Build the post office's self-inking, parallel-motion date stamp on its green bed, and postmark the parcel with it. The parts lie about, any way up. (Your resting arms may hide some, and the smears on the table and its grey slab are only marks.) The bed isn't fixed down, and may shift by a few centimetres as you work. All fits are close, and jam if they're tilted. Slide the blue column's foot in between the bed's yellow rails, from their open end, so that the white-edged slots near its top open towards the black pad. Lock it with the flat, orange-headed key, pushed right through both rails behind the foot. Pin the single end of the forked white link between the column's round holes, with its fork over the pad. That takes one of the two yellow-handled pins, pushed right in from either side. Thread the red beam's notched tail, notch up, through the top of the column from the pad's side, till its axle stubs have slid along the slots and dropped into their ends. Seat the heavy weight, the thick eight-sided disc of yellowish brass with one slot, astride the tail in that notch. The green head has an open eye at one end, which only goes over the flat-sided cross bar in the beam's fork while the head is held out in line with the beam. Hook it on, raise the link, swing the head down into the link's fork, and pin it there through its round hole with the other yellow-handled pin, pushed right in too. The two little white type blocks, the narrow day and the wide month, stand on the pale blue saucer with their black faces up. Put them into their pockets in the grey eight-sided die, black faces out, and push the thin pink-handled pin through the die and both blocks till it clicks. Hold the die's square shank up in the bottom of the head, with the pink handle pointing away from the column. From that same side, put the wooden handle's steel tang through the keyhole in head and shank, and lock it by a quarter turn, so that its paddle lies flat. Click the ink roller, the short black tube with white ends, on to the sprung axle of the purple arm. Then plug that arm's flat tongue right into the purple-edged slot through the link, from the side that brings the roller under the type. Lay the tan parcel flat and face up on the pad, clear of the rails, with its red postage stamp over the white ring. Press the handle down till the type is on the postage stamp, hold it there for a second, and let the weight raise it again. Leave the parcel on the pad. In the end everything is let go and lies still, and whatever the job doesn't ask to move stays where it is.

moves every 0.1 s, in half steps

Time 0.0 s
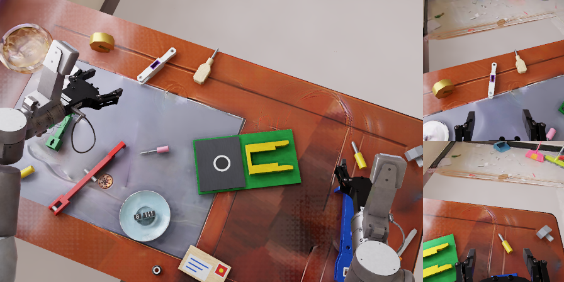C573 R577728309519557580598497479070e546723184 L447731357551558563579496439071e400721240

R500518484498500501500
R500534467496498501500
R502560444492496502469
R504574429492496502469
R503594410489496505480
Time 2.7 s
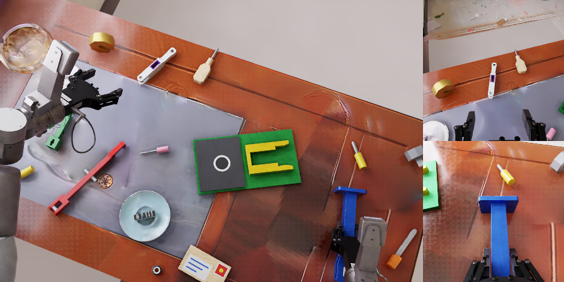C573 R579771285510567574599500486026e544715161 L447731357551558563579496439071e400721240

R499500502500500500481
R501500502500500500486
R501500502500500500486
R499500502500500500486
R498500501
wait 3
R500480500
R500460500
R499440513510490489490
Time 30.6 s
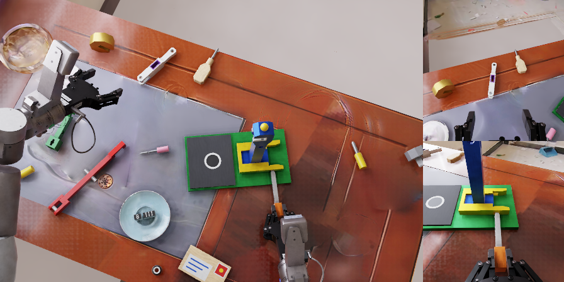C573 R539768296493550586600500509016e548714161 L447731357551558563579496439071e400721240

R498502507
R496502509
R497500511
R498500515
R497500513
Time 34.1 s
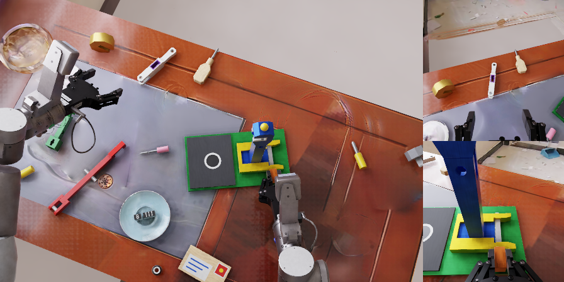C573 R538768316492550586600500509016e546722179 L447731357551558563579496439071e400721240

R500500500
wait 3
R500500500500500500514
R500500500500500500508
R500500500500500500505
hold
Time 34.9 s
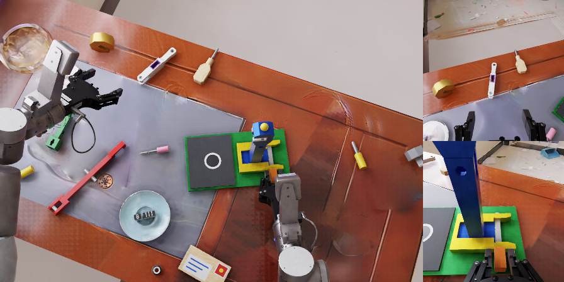C573 R538768316492550586600500509024e546721178 L447731357551558563579496439071e400721241

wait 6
R502490483 L510514514495502505500
R503480466 L517530526492504508500
R515476457 L531548546487506514463
R526474456498498501500 L538562556482508519463
R561474480496496499508 L550570570479510522475
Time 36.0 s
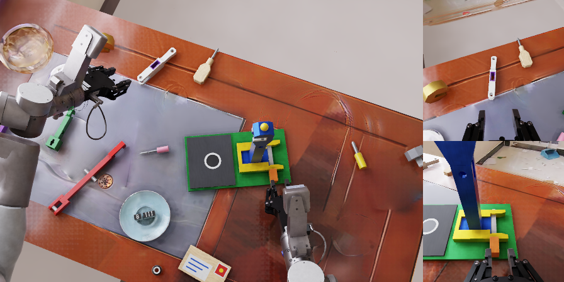C573 R541763308491551586599501510025e550718172 L453743367546571553577498436037e401718256

R593476500493494498508 L554578579478510525493
R624474517493494496505 L552574573479510522500
R638478519493492496500 L547564566480510520500
R642494520492492494500 L535548553485508514500
R644508520492494494500 L529534540489506511500
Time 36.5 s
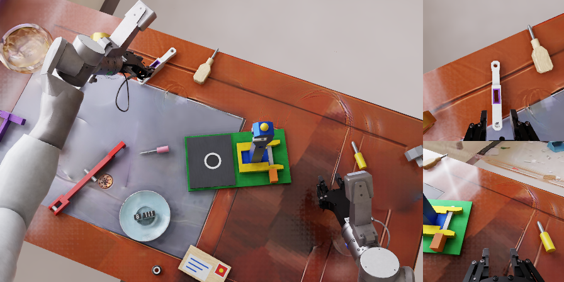C573 R571760311484557581598501519030e567714178 L464760382536586537572500430034e411709281

R627518518493494496500 L514518521494502508500
R614522517493494498500 L508504508
R586520512494496500500
R567516511495498497500
R533508508
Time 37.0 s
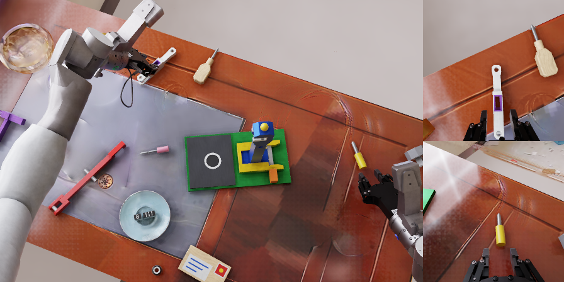C573 R593765314482561577597500523030e577709188 L465762384535587535571500430034e414707285

R513502503
hold
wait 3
R497508511502498501500 L505512505
R492516525 L508526508501500498500
R489520530 L510532508
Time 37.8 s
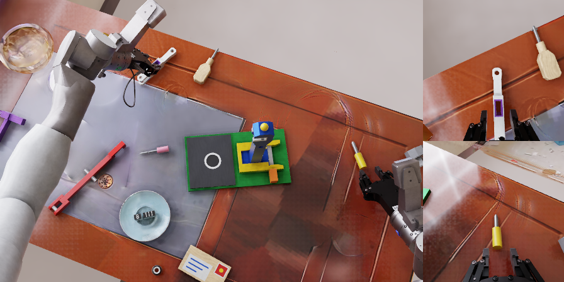C573 R593767317481561577597500524030e577710192 L466765385535586536571500430034e416707285

R487518530502498501500 L510532508
R493516527 L510524508
R494514522 L510518508
R493512520 L508518508
R493512519 L508520508
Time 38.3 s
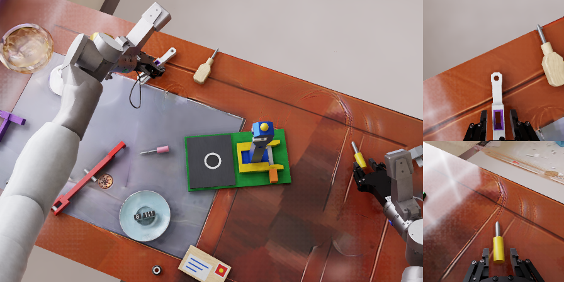C573 R591771323480560577597500525030e576711198 L469771387535586536571500430034e420706286

R493510514 L504514507
R497506511 L503508505
R498502507500500500475 L501502504500500500473
R499500502500500500475 L500500500500500500473
R498500501500500500485 L500498500500500500485
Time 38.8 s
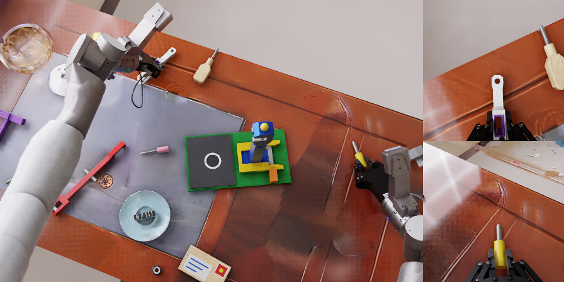C573 R591772324480560577597500525016e575711200 L469773388535586536571500430017e421706287

R498500501500500500491 L500500500500500500491
R498500501500500500491 L500500500500500500491
R498500501500500500491 L500500500500500500491
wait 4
R498482501 L500478500
R500462500 L500458500
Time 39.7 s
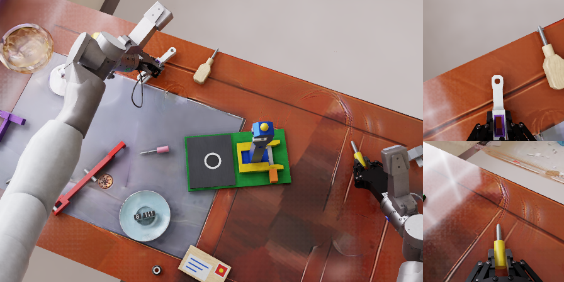C573 R590770324480560577597500525015e576711199 L469770388535587535571500430017e421707285

R507440486 L511446480518504504490
R511432470 L522446459532508510490
R480434456500502515490 L547462419547514514490
R448440445498506532490 L560470399563516518490
R407454454498510546490 L572480375565520520490
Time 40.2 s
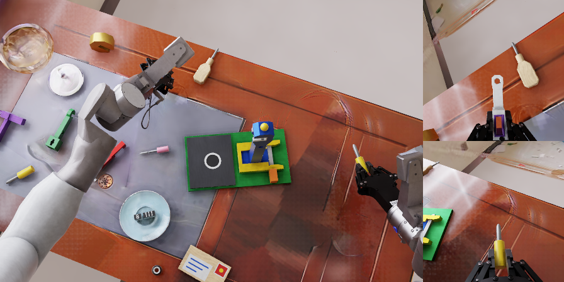C573 R583754316473557578596516521015e575711188 L478757375528568567563540433017e415719264

R384464467498512554490 L571480371563520520490
R367468475497510559490 L571478371563520520490
R372468476497512559490 L572480373563520520490
R374466476499512560490 L570484374563518520490
R371466474497512561490 L570486376562518523490
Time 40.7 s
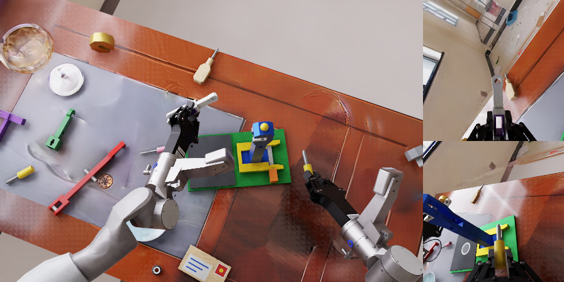C573 R550745309455540580576564511015e555719180 L495746346531520593541585467017e410724237

R386470476496512555490 L565492386558518522490
R397470480499512550490 L560490397555516521490
R422478486500510537490 L545494422541512516490
R439484487499506529490 L536498439528510511490
R469492494498502515490 L517500471514504507490
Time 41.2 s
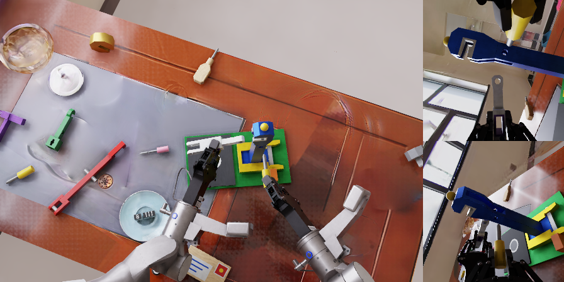C573 R529740305450525583551586505015e533722176 L506742326541488591526596501017e412724232

R491498496e504498493 L506504492
Re513498493
hold
hold
hold
L506498498
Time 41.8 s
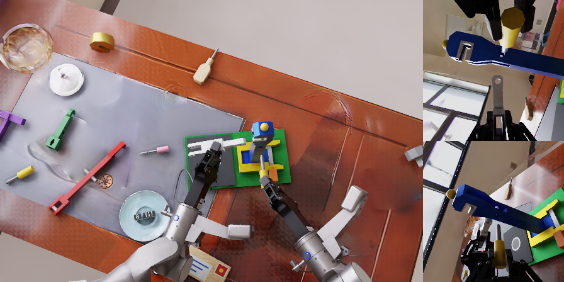C573 R529739305450525583550587504015e534722175 L507742325541488590526597502017e413724232

L510496497499502498490
L512498499
L511502501
L513502501
L510502499
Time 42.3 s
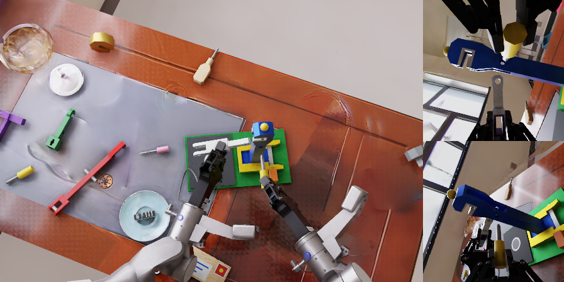C573 R529739305450525583550587504015e534722175 L510742325541487590527596501017e414725233

L508502500
L506504500e500500515
L506502500e498500515
L511500501
L511502501
